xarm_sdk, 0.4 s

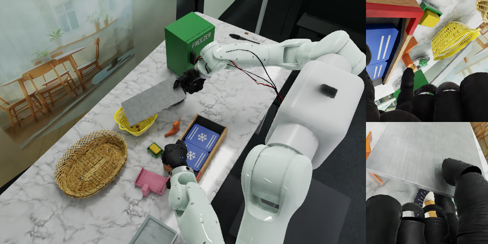R 516 -124 150, 81 55 -19, 10 19 98, 3, tips 14 -135 192, 6 -149 183, -10 -130 105, 7 -131 92, 23 -123 99. L 336 127 102, 27 -27 -93, 76 -53 37, 57, tips -43 109 208, -43 183 193, -21 130 100, -12 126 86, 11 123 92. Camera 24 545 1079, 32 -48 -82, -83 -55 0
right.set_servo_cartesian([516.4, -123.9, 149.8, 101.0, 5.5, 125.4])
right.set_gripper_position(23)
right.move_thumb(14.1, -134.9, 192.3)
right.move_index(6.1, -149.0, 183.0)
right.move_middle(-9.5, -130.2, 105.4)
right.move_ring(6.8, -131.2, 92.5)
right.move_little(23.3, -123.2, 99.1)
left.set_servo_cartesian([335.8, 127.0, 102.3, 158.1, 3.4, 53.6])
left.set_gripper_position(514)
left.move_thumb(-42.7, 108.7, 208.2)
left.move_index(-42.9, 183.3, 192.9)
left.move_middle(-20.7, 129.5, 99.8)
left.move_ring(-11.7, 125.7, 85.6)
left.move_little(10.8, 122.6, 91.9)

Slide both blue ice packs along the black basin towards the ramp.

right.set_servo_cartesian([533.4, -71.4, 118.5, 94.1, 1.9, 123.1])
right.set_gripper_position(0)
right.move_thumb(13.8, -135.2, 192.3)
right.move_index(6.0, -149.1, 183.1)
left.set_servo_cartesian([330.8, 130.0, 95.2, 156.3, 0.5, 63.1])
left.set_gripper_position(532)
left.move_thumb(-42.1, 108.3, 208.3)
left.move_index(-42.8, 183.2, 192.9)
